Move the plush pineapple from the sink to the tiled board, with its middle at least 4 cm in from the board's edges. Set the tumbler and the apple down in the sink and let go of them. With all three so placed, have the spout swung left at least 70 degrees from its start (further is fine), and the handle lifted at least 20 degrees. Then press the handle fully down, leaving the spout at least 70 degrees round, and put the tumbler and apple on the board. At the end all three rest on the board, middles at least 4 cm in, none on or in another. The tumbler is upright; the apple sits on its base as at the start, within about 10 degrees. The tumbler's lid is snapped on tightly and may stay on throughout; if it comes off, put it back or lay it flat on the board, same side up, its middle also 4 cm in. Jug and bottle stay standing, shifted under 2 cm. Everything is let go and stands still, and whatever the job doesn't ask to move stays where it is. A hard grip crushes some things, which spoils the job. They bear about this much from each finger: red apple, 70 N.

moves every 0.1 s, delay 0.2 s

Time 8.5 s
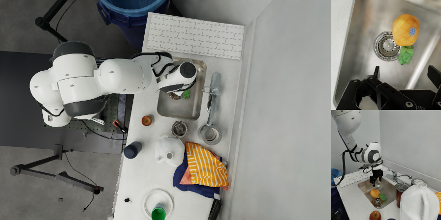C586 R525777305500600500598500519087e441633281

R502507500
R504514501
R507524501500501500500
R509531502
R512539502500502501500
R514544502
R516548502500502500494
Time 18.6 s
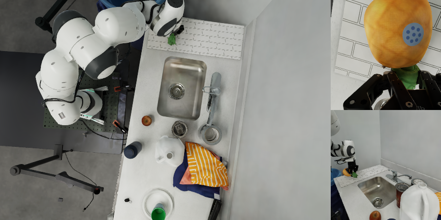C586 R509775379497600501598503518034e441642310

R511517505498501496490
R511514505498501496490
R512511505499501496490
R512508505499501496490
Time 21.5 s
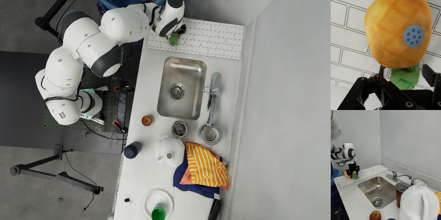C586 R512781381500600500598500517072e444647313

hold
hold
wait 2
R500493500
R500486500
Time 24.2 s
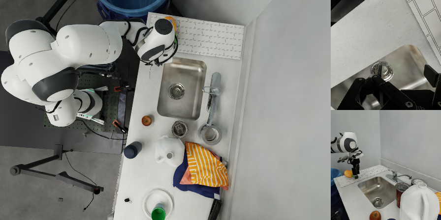C586 R500759338500600498563502578077e420621290

R483494460502474501500
R484494460502474500509
R485494460503474500509
R486494459503474500507
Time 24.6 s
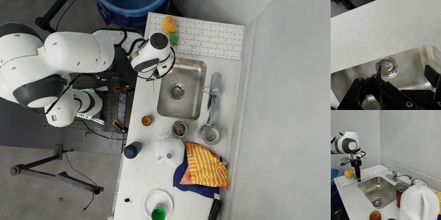C586 R495759323500600498541502591080e413618287

R486494459502474500500
R487494459502473500500
R487494459502473500500
R488494459503474499500
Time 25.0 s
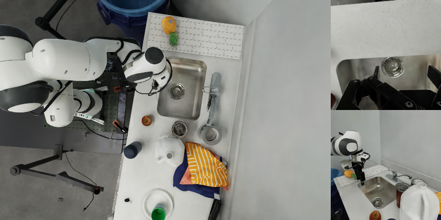C586 R490758310499600498518502598087e406616284

R488495459503474499500
R488495459503474499500
R489495459502474499500
R489494459502474499500
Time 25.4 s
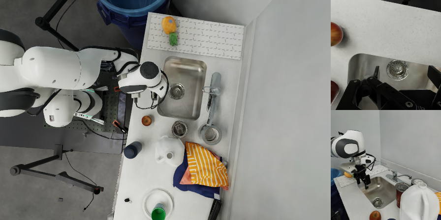C586 R486758296499600498492502600087e400615281

R490494458502473499500
R491494457502473499500
R491494456501473499500
R491494455501473499500
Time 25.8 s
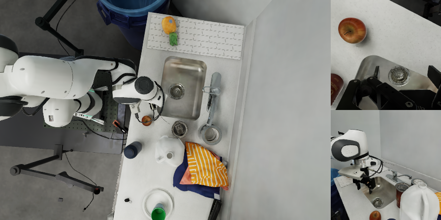C586 R481758282499600499468500595087e395614279

R491494454500473499500
R496495467500480498500
R497495469499481499500
R498495471499481499500
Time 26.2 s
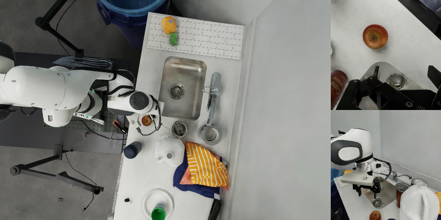C586 R477757269499600501447499585087e391614276

R498495471499482499500
R499495472499484499500
R499495475499486499500
R501496478499488499500
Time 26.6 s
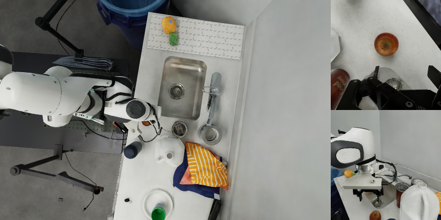C586 R475757263499600501436499577087e388614275

R501496481499489499500
R502496483499490499500
R503496484499491499500
R503495484499492499500
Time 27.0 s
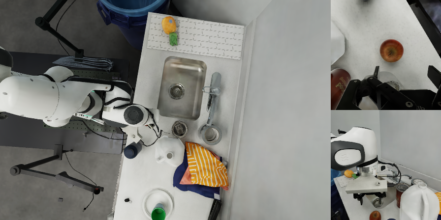C586 R473757257499600501428499569087e387614274

R503495483499492499500
R504496485499493499500
R504496488499495499500
R505496491499496499500
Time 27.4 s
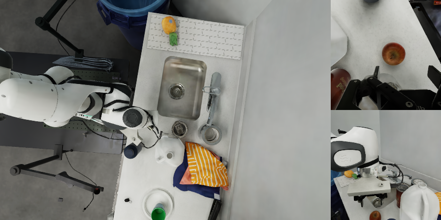C586 R472757255499600501425499566087e387614273

R505496492499496499500
R505496492499496499500
R506496492499496499500
R506496492
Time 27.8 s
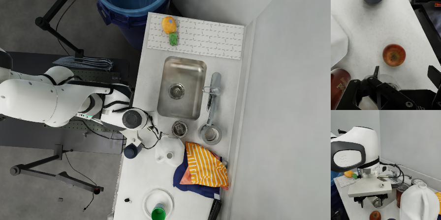C586 R472757254499600501423499564087e386614273

R505497494
R504498496
R503499498
R502500499
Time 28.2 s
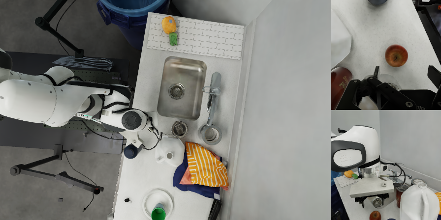C586 R473756252500600500422500562087e386614273

hold
hold
hold
hold
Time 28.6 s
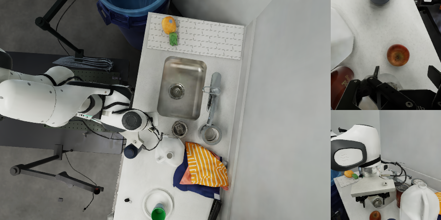C586 R473755252501600500421501562087e387614273

R500509501
R500516502
R501526502
R503534503
R502541504
R502545506
R501545507
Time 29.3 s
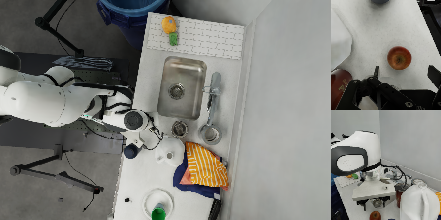C586 R474761251500600499421501561087e393614273

R501543506
R501536504
R502530503
R503523502
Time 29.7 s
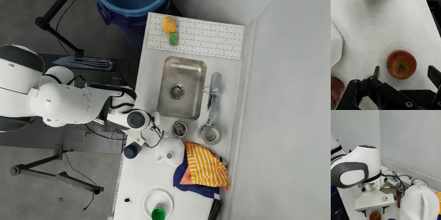C586 R473773252500600500421500561087e407616272

R504519503
R504513504
R504508504
R504504503500502499460
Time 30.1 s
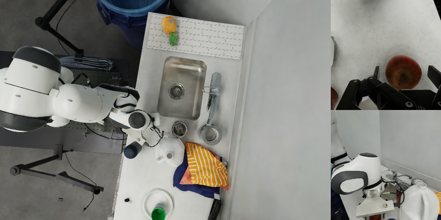C586 R473779252499600500421499561087e416619272

R503502503500502499460
R503501503501502499460
R502501503501502499460
R502501503500501499460
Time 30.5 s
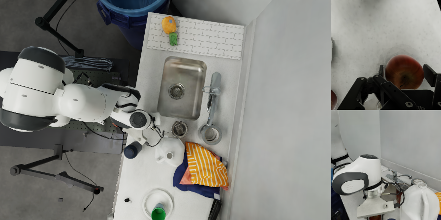C586 R473781252499600500421499561069e418620272

R501501503500501499460
R501501502500500500460
R500501502
hold
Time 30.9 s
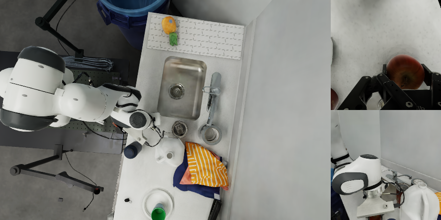C586 R474781252500600500422500562063e418620272

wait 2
R499494501
R499487501
R499480501
R499473501
R499466500
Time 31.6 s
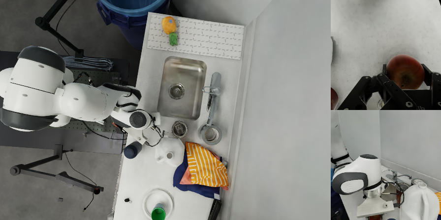C586 R474780253500600500421500562063e418619272

R498461499
R497467498
R496474498
R494482497
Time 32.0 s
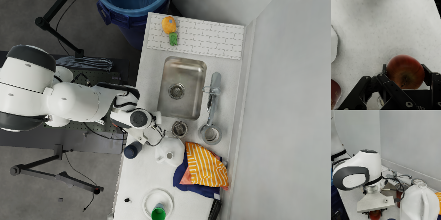C586 R475775254499600500421499561063e412618272

R492488497
R491491497
R491491496
R493491497
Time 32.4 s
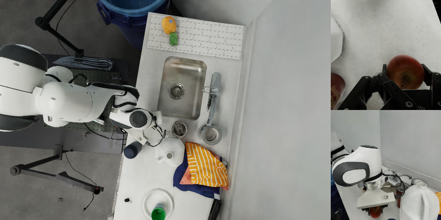C586 R476772254500600501421500561063e408616272

R496492499
R498494500
R499498500
hold
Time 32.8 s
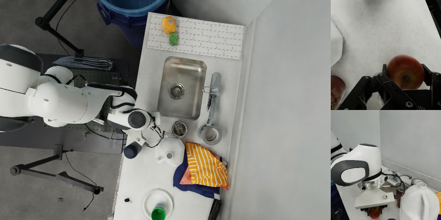C586 R474770253499600500422499562063e405616272

R500502499
R501502498
R501502498
R501502499
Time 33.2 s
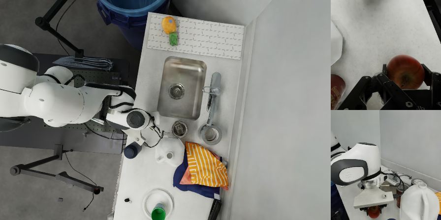C586 R473769253500600500422499562063e403615272

R502502499
R502502499
R502502499
R502502499
R506502505500498500490
R510502512500496500490
R516502521500493499490
R521502528500491499490
R526502535500490499490
R530503540500489500490
R532503543501489500490
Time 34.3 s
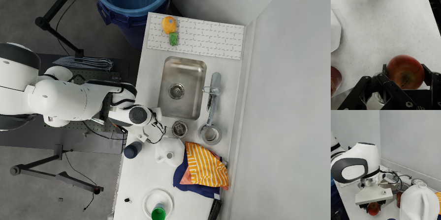C586 R476769258500600500418500557063e405616273

R532504545501489500490
R531504545501489501490
R530504545501489501490
R530504545502489501490
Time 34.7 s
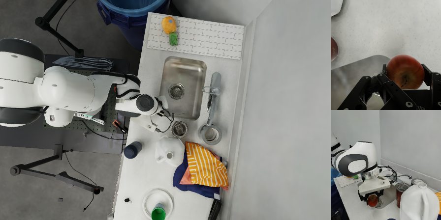C586 R484769270501600499411501545063e410617276

R530504545502489501490
R530504546502488501490
R530504546502487501490
R530504546502487502490
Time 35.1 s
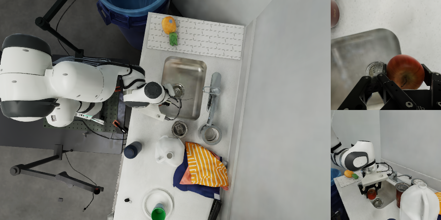C586 R492770282501600498406501534063e415618279

R530504545502487502490
R531504545502486502490
R531504545502486501490
R530504546501486501490
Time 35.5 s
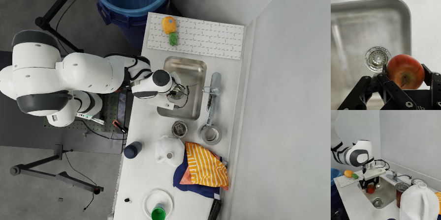C586 R500770295501600499402501522063e421621283

R530504546501486501490
R530504546501485501490
R531504545500485501490
R530507541500486501490
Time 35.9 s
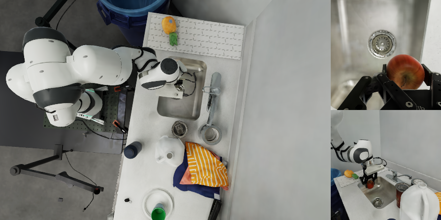C586 R507771306501600500401501511063e426624286

R529509538500486501490
R526517532500488502490
R524523528500490502490
R520532521500492501490
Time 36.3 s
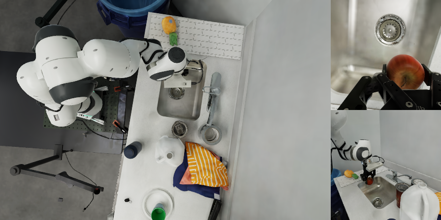C586 R515772319501600500400501497063e433628290

R517539516500494501490
R514545511501495500490
R514548509501496499490
R512550507501497499490
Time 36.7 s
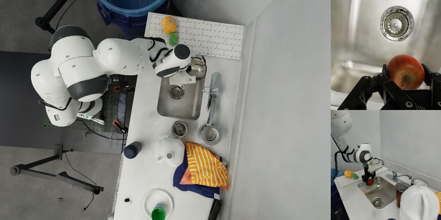C586 R519781324499600499400499492063e441635293

R512550506501497499490
R511550505
R510547504
R510534504
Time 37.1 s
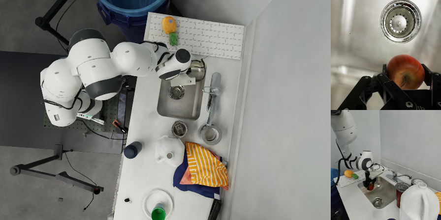C586 R520795325498600500400498490063e449644295

R509529504
R509524505
R509521505
R508516505
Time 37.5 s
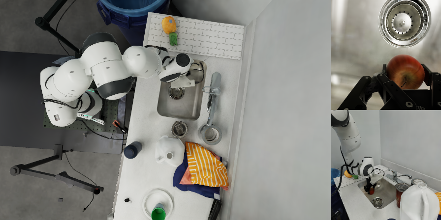C586 R521807325498600500401498490063e455652297

R507514504
R507512504
R507511504
R506511504
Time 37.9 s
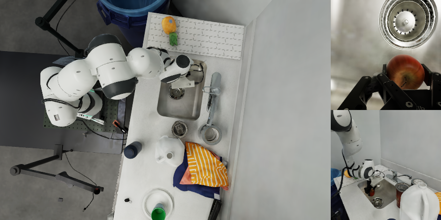C586 R521812325498600500401498490063e458656297

R506508504
R506508504
R506509504
R506508504
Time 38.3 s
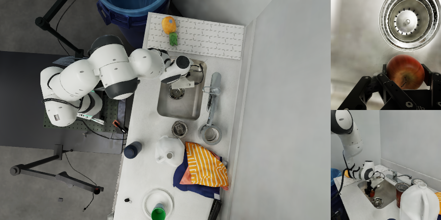C586 R521815325498600500401498489063e459659298

R506506503
R505503503
R505501504
R505500504
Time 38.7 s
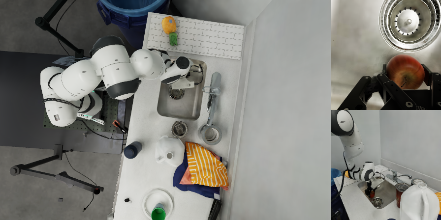C586 R521817325498600500401498489063e460660298

R505500504
R504500503
R502501502
hold
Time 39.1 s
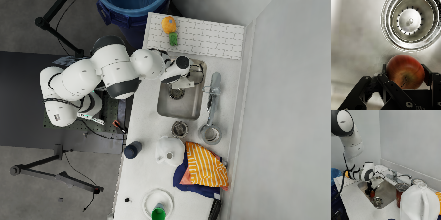C586 R522817325499600500401499489063e460660298

hold
hold
hold
hold
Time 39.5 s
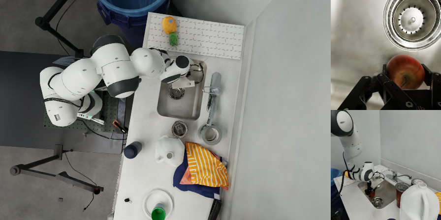C586 R523817326500600500401500488063e459661299

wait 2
R500500501500500500524
R500500500500500500524
R500500501500500500524
R500500500500500500517
R499500500500500500508
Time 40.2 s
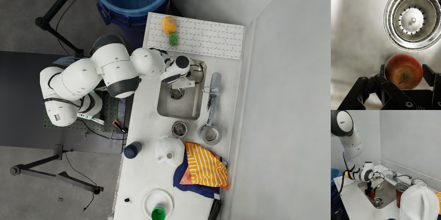C586 R523817326500600500401500488075e459661299

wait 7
R499493500
R499486500
R499475500
R498465500
R496454499
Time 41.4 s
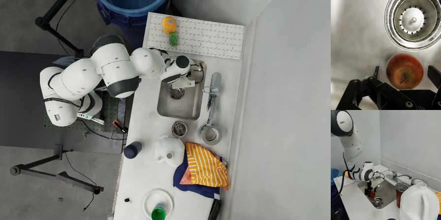C586 R523817326500600500401500488087e459660299

R492446498
R489442497
R488440497500501503500
R486442493499501503500
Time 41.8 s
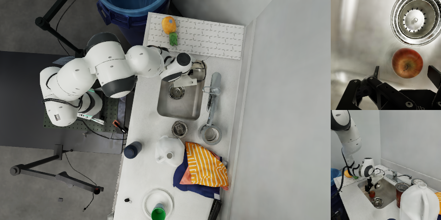C586 R526807327502600500401502488087e456654298

R486444490498501503500
R484449483495500502500
R484453479493500501500
R483459469488499500500
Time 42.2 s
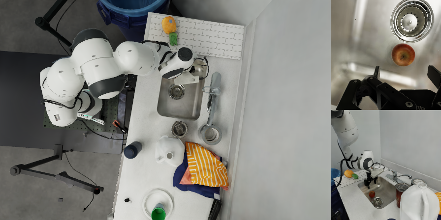C586 R526792326502600499401502488087e449644296

R483463462485498499500
R482467457482498498500
R482468455481498498500
R482469453480498497500
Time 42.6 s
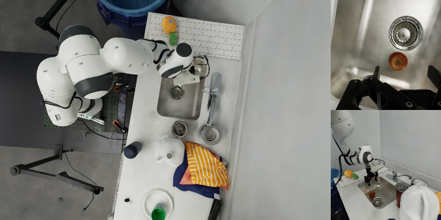C586 R525782319504599489401502485087e443637296

R483469452479499497500
R483469451479499497500
R484469452480499496500
R485469452480498496500
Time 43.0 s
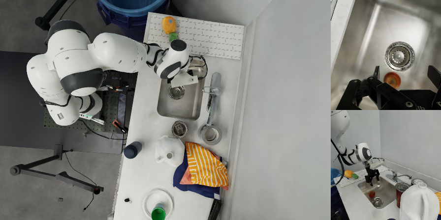C586 R522775306508595470402502481087e437632297

R485468452480498496500
R485468452480498496500
R485468452480499495500
R485468452480499495500
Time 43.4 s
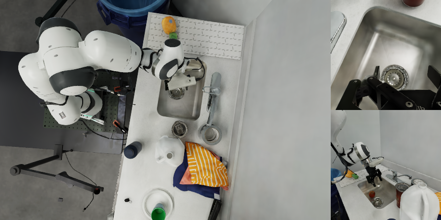C586 R520768292513587452403502477087e432629297

R486468452480498495500
R487468453480498495500
R487469455480498495500
R489475467485499496500
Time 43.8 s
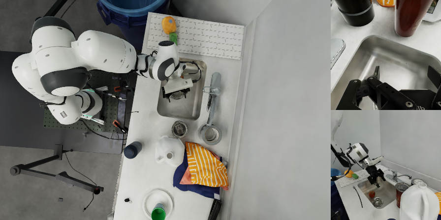C586 R518762279518575436404501474087e429627296

R491478470488499496500
R493480472489499496500
R494481471489499496500
R495484478492500496500
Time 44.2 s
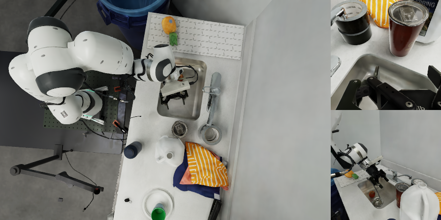C586 R516757270521565427404499472087e427626295

R495487481494500496500
R497488483495500497500
R497488483495500497500
R497489483495500497500
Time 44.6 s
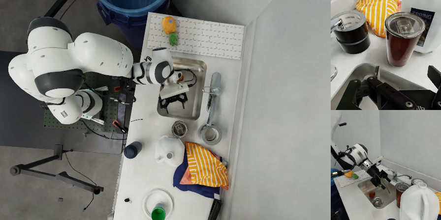C586 R516755263523559423405499470087e427625295

R497490484495500497500
R497490484495500497500
R498491484495500497500
R498491486496501497500
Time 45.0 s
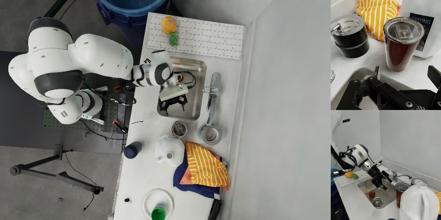C586 R516755260524557421405499470087e427625294

R498492489496501497500
R499492491497501498500
R499492492497500498500
R499493493497500498500
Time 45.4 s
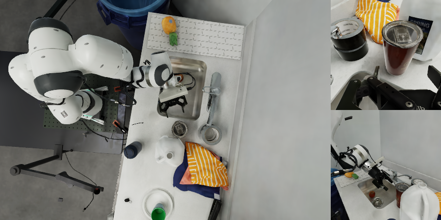C586 R516754258525555420405499470087e427625294

R499493493497501498500
R498494494
R499495496
R499497498
